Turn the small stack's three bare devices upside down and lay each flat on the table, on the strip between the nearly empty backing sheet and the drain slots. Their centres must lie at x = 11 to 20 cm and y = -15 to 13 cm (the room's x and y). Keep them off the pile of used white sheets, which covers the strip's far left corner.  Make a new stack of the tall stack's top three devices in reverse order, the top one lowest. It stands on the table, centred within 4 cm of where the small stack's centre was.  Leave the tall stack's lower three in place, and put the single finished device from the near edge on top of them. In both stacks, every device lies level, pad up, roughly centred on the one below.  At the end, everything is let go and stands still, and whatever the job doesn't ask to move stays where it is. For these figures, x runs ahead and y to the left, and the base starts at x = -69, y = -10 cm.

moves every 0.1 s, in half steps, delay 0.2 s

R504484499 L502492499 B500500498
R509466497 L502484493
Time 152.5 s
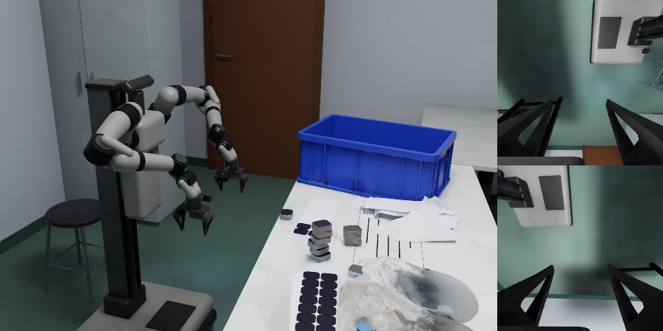C520 R450716663497600499594503465089e384627631 L481713749500600499406500533089e450627820

R519428493 L506466492
R526398491 L509448490e493456492
R531382487e486426522 L513432489e489444491
R526384489e485428524 L519424489
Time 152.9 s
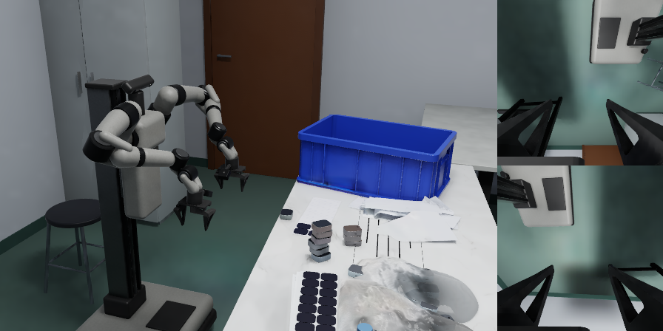C520 R453705662496600499594504465089e383622632 L482708749498600499405499532089e449624819

R531382485 L514430487
R533386491 L511440488
R521418493 L504460492
R514444497 L502470493e490468491
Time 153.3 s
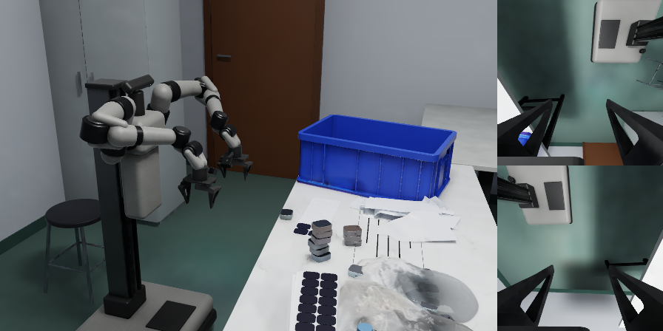C520 R458683660496600499594504465089e380611635 L486696748500600499405500533089e447616818

R505474502e500480513 L498486494e492474490
R503490503e499484511 L504488492
R505492502 L499492485
R505494502 L496496489
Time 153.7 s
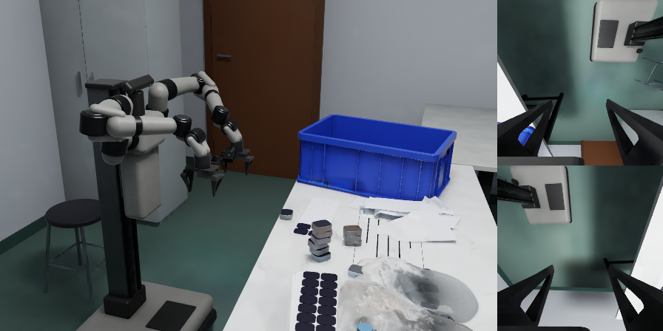C520 R459677659495600499593504464089e380607637 L487692749500600500405500531089e445612818

R503494503 L497496491
R503496501 L495496491
R503496501 L497498492
L499498496
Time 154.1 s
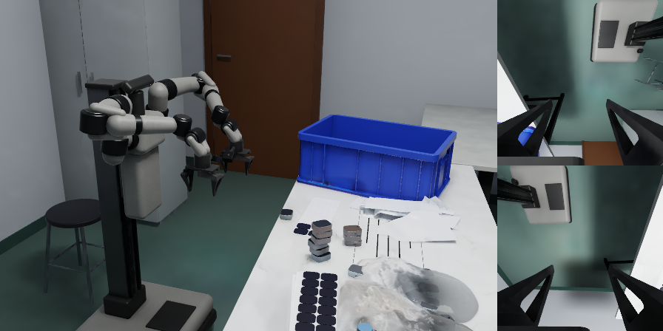C520 R460676659496600499593503465089e380606637 L487692748500600499405500532089e445612818

hold
hold
B505500500
B510500500
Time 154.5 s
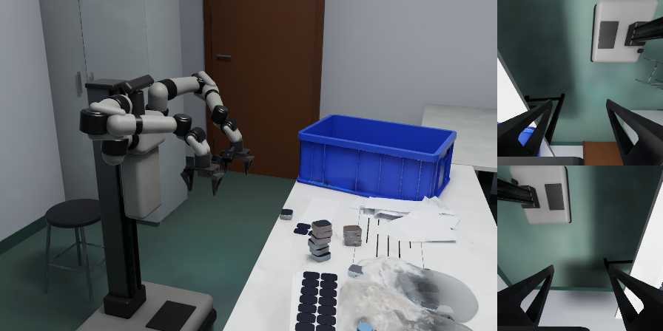C520 R460676659496600499594503465089e380606637 L486692748500600499405500533089e446612817

B515499500
B518499500
B519499500
B519499500
B519499500
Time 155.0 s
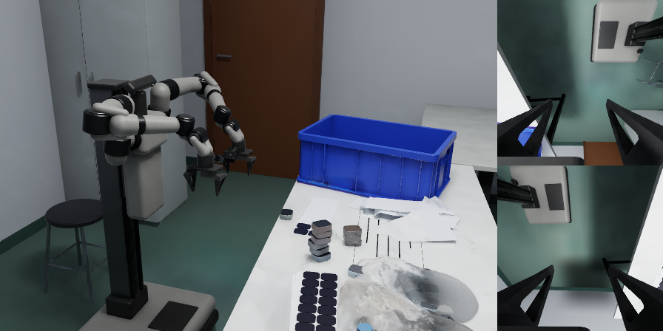C520 R463676658496600499594503465089e383606636 L490692746500600499406500533089e449612816

B519499500
B520499500
B520499500
B520498500
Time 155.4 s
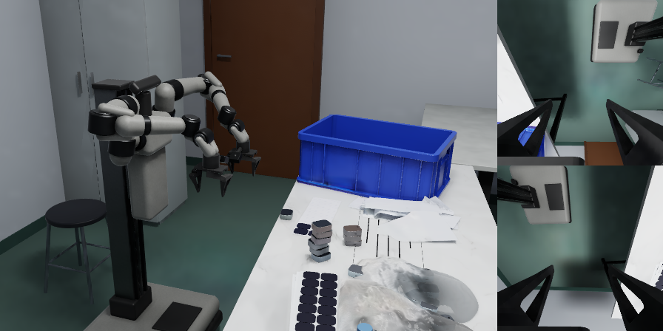C520 R468676656496600499594503465089e388606634 L495692745500600499406500533089e454612814

B519498500
B519498500
B519499500
B519499500
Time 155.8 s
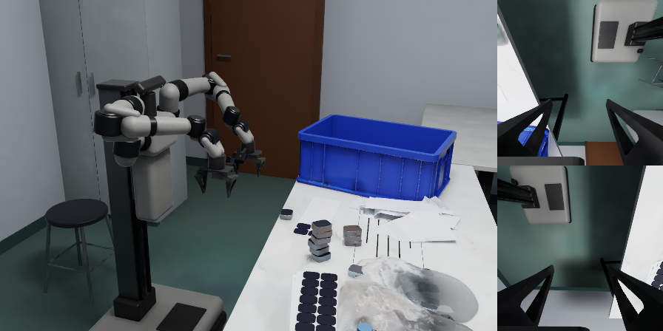C520 R473676654496600499594503465089e393606633 L500692743500600499406500533089e459612812

B519499500
B519499500
B519498500
B519498500
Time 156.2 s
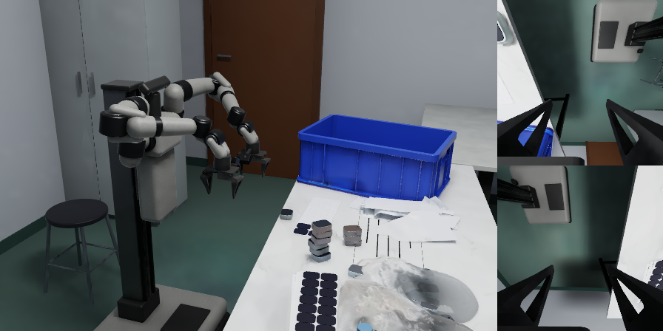C520 R478676653496600499594503465089e398606631 L504692741500600499406500533089e463612811

B520498500
B520499500
B520499500
B519499500
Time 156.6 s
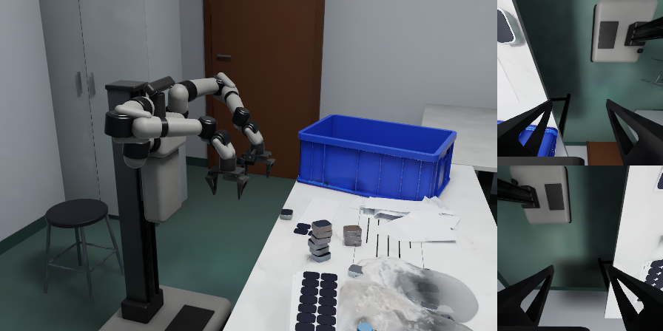C520 R482676651496600499594503465089e402606629 L509692739500600499406500533089e468612809

B519499500
B519499500
B519499500
B519498500
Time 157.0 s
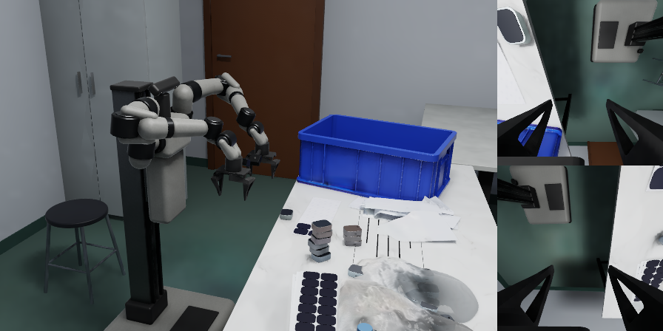C520 R487676649496600499594503465089e407606627 L514692737500600499406500533089e473612807

B519498500
B519498500
B519499500
B519499500
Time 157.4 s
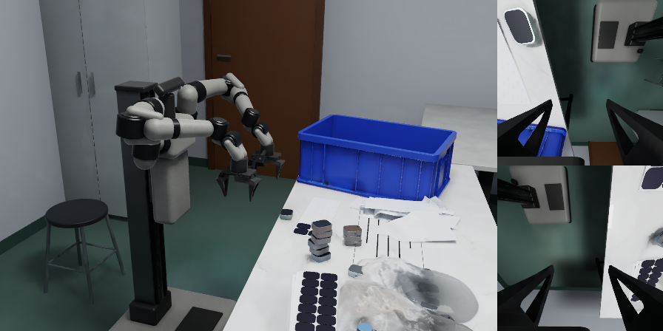C520 R492676647496600499594503465089e412606625 L519692735500600499406500533089e478612805

B519499500
B520499500
B520499500
B520498500
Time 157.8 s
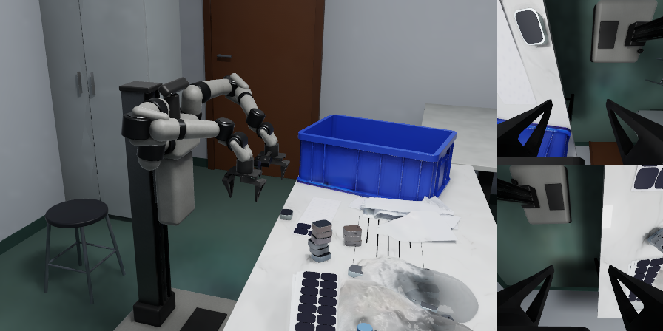C520 R497676645496600499594503465089e417606623 L523692734500600499406500533089e482612803

B519498500
B519498500
B519499500
B519499500
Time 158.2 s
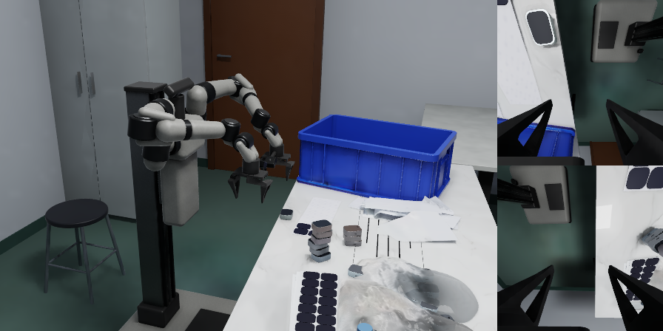C520 R501676643496600499594503465089e421606622 L528692732500600499406500533089e487612801

B519499500
B519499500
B519499500
B519499500
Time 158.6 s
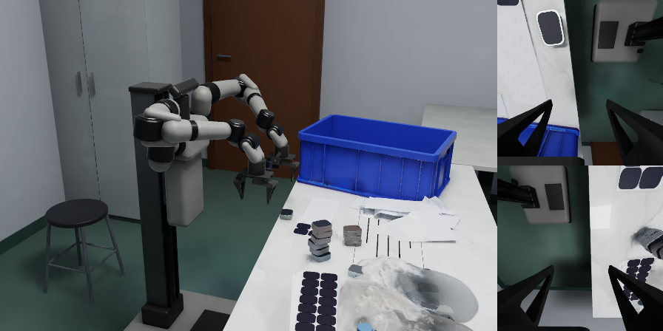C520 R506676642496600499594503465089e426606620 L533692730500600499406500533089e492612800

B520498500
B520498500
B520498500
B519499500
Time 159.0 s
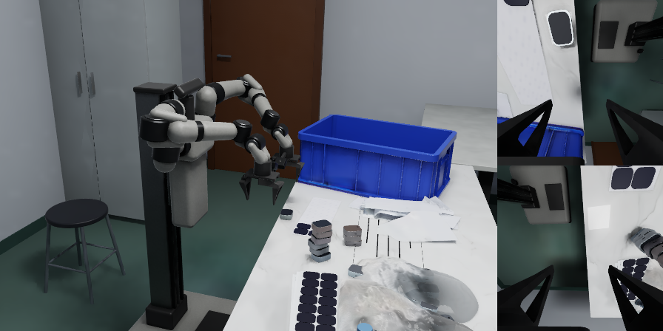C520 R511676640496600499594503465089e431606618 L537692728500600499406500533089e497612798

B519499500
B519499500
B519499500
B519498500
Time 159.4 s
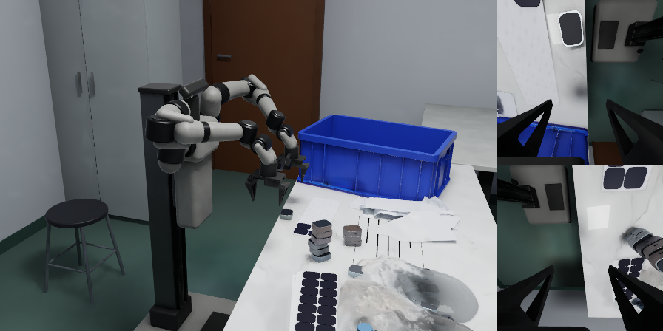C520 R516676638496600499594503465089e436606616 L542692726500600499406500533089e501612796

B519498500
B519498500
B519499500
B520499500
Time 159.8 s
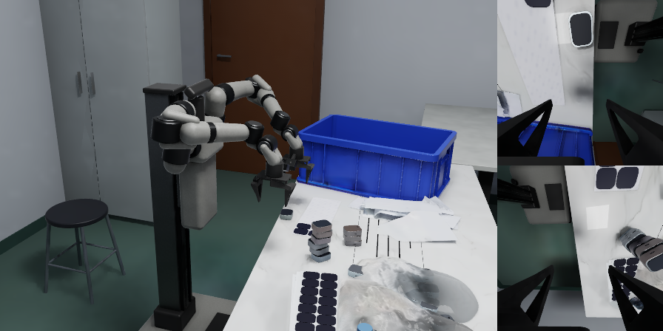C520 R520676636496600499594503465089e440606614 L547692724500600499406500533089e506612794

B520499500
B520499500
B519499500
B519499500
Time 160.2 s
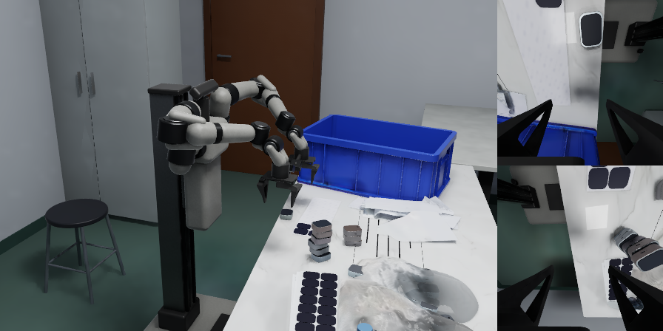C520 R525676634496600499594503465089e445606612 L552692723500600499406500533089e511612792

B519498500
B519498500
B519498500
B519499500
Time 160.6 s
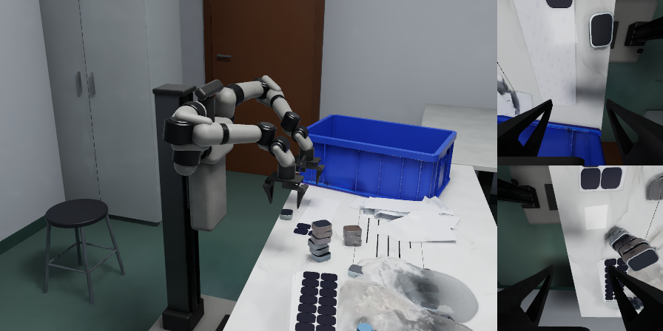C520 R530676632496600499594503465089e450606611 L556692721500600499406500533089e516612791

B519499500
B514499500
B510499500
B505499500
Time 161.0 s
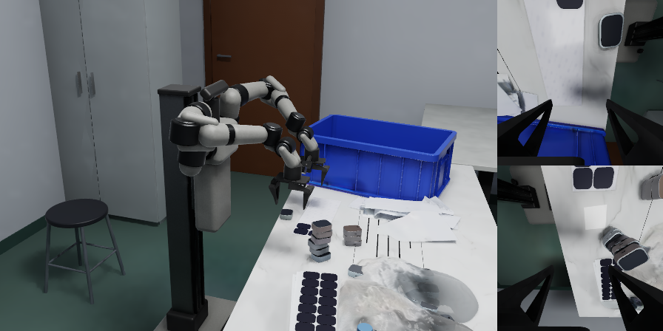C520 R534676631496600499594503465089e454606609 L561692719500600499406500533089e520612789

hold
hold
hold
R510500503500498500500 L498496494494496506500
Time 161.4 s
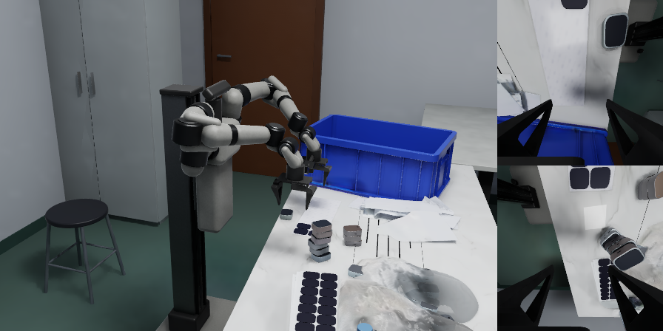C520 R535676630496600499594503465089e456606608 L562692719500600499406500533089e521612789

R519500506500496500500 L498492488488494513500
R543500513499488498500 L501484478474486522500
R560500520499482498500 L500482477463478534500
R573502528502480499500 L500480475460476537495
R579502532502478499500 L498480475459474540495e491502510
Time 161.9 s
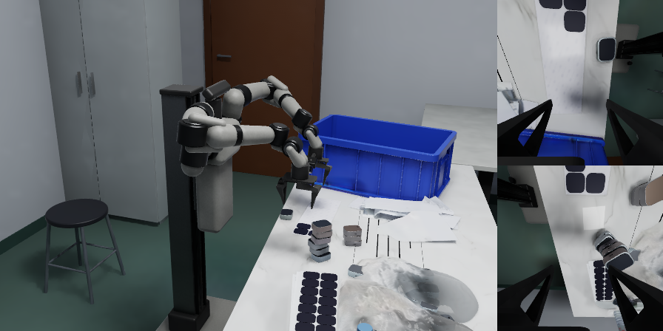C520 R543676632498600498596502471089e462608608 L560688713484597480404490527089e521613790

R583502532502478499500e575510516 L496478472459476540495e494504508
R581502533502476499500e576506522 L501476472460476537500
R581500533499476498500 L500476470458476538500
R580502536499478498500 L501476472459474540500
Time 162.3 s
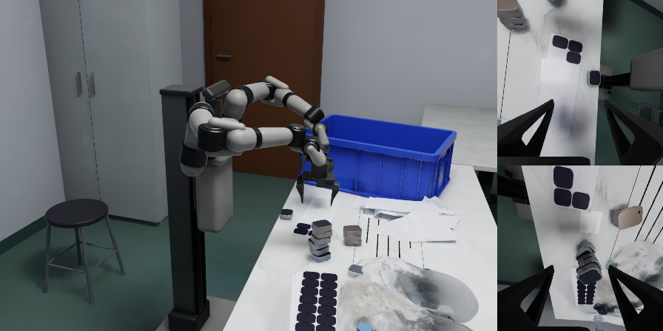C520 R559676637498600500599502485089e476611610 L559683706465579449406470518082e519614792

R577516533500480500500 L502476474459474540495
R570530531501480502500 L501476472458476538495
R563550529503480501500e561528530 L503476472460476537495
R560556528502482499500e555528532 L503478472461476539500
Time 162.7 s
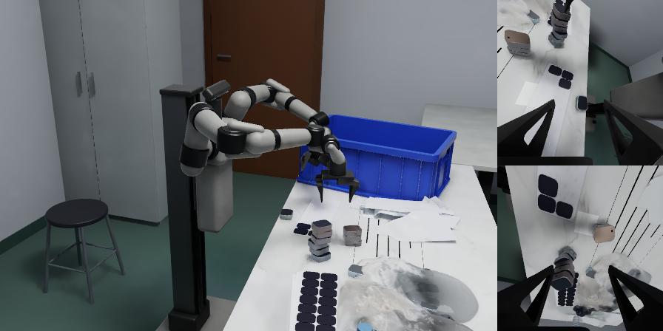C520 R575679643499600499600501500089e490615615 L558676699458547422415449516077e520617793

R555554523500486500495 L499480473461478539500
R550550523500486500495 L498484475461478539500
R534538518502490499500 L499490485472484529500
R521522512501494497500 L499496492483490519500
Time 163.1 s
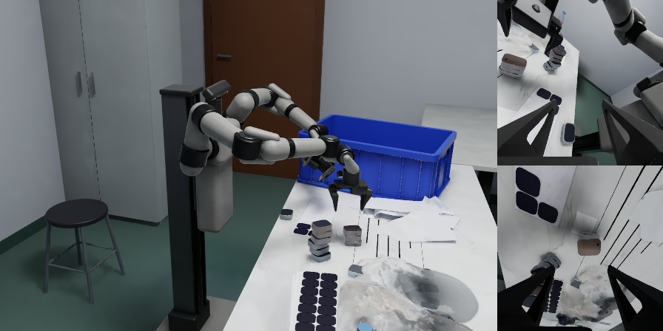C520 R586689647498600499599502511084e499621620 L558670692464510407428433521075e521622794

R512508504 L499496496491496510500
R507500502e505492507
R504500501e502490506
hold
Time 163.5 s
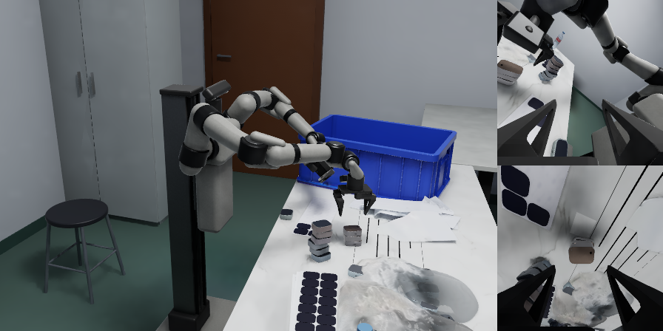C520 R589692648499600500599501513084e503624622 L559670691467501405432430522075e521624795

R503498501
hold
hold
hold
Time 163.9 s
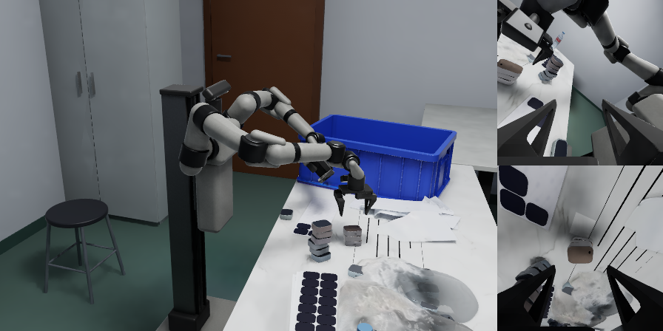C520 R589692648500600500599500513084e503623622 L558670691467501405433429523075e521624795

hold
R499512498
R499524496
R498548494
R495568491
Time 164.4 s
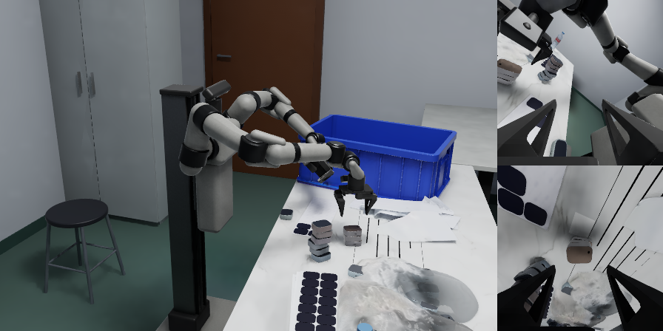C520 R589693648501600500599499513084e503624622 L558670691467500406433429523075e521624795

R494572494
R495562498
R500536500
R500520500
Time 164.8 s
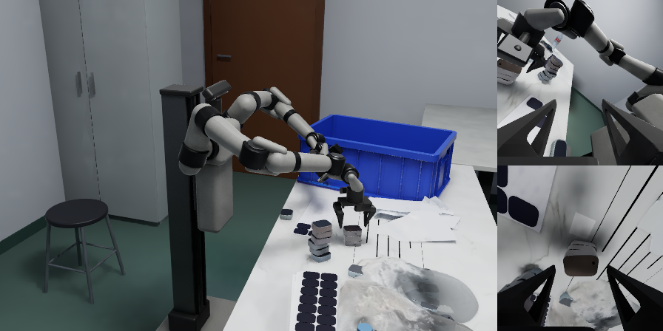C520 R589705647500600500599500513084e504629622 L558670691467500406433429523075e521624795

R499510498
R499506498
R499504498500498500460
R497502499500498500460
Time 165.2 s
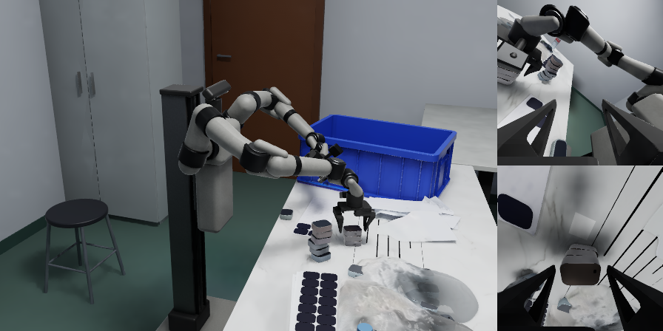C520 R589707647500600500599500513084e504630622 L558670691467500406433429523075e521624795

R499502498498500501460
R499502496498500501460
R499502496498500501460
R499502496500500500460
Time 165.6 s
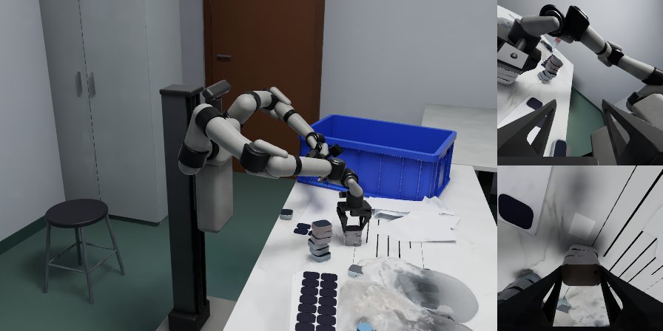C520 R589707647500600500599500514057e504630622 L558670691467500406433429523075e521624795

R499502496
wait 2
R498494501
R498486501
R499468503
R498450501502500499490
R489440512518498490490
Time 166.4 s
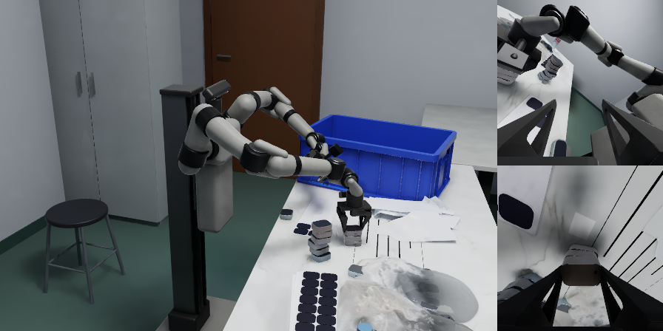C520 R588706647499600500599501515057e503629621 L558670691467500406433429523075e521624795

R478442522532496483490
R462454524543494477490
R454460526550494472490
R449466530554494473490
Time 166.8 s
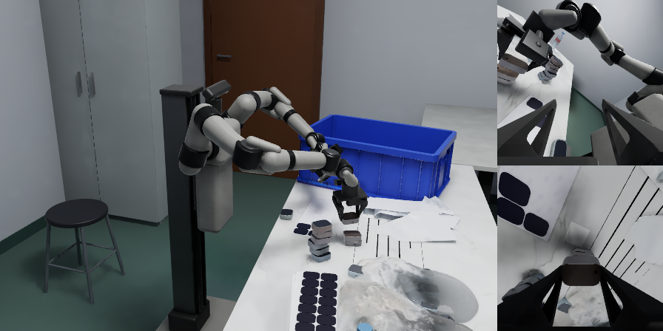C520 R585695654510597520597486518057e495627615 L558670691467500405433429523075e521624795

R449466530555494475490
R450462534554494473490
R451460536554494473490
R451460536554494473490
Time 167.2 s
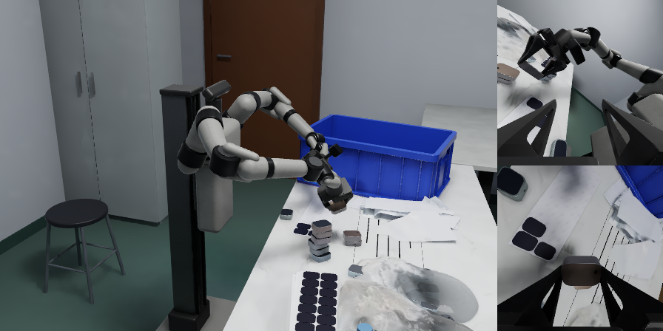C520 R574687663525578557591460514057e479629605 L558670691467500405433429523075e521624795

R451460536554494473490
R449460537557492474490
R452460538557492474490
R454462537555492475490
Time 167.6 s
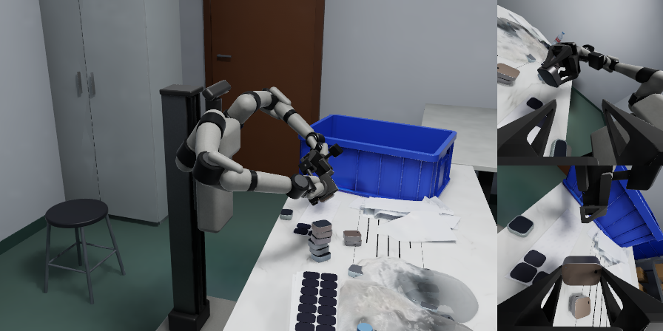C520 R564679671533544584580440500057e470634601 L558670691467500405433429523075e521624795

R452460538552492473490
R466470529538494481490
R477480521525496487490
R493482511512498492490
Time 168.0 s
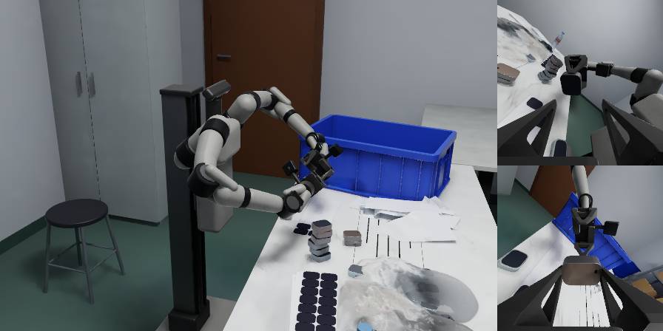C520 R555672678533507594570431481057e467642600 L558670691467500405433429523075e521624795

R498486507505500496490
R501490504
R501492502
R502494499
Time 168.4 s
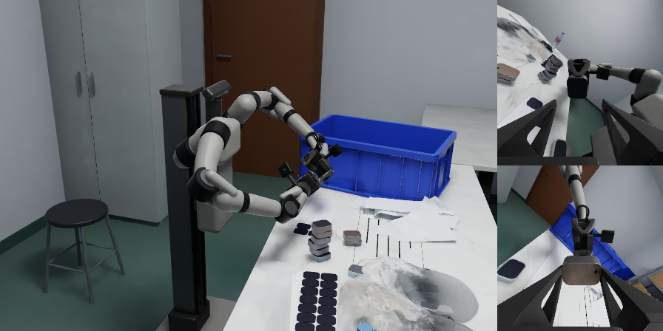C520 R554671679533501595568430478057e467644601 L558670691467500405433429523075e521624795

R502494499
R502494499
R500496500
hold
hold
